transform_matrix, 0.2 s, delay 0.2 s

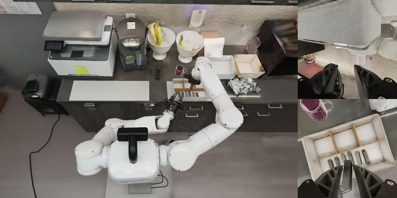R 510 -380 152, 25 -7 -97, -29 -96 -1, 16. L 461 -296 107, 86 -50 9, 50 86 0, 29. Camera -158 -44 1167, 48 -3 -88, -3 -100 2
right matrix: 0.926 -0.286 0.248 0.510 -0.277 -0.958 -0.069 -0.380 0.257 -0.005 -0.966 0.152; gripper: 0.016
left matrix: 0.077 0.504 0.860 0.461 -0.045 0.864 -0.502 -0.296 -0.996 0.000 0.089 0.107; gripper: 0.029

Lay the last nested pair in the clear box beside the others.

right matrix: 0.957 -0.140 0.252 0.511 -0.135 -0.990 -0.035 -0.432 0.255 -0.001 -0.967 0.122; gripper: 0.011
left matrix: -0.108 0.475 0.874 0.461 0.058 0.880 -0.471 -0.298 -0.992 0.000 -0.122 0.074; gripper: 0.016
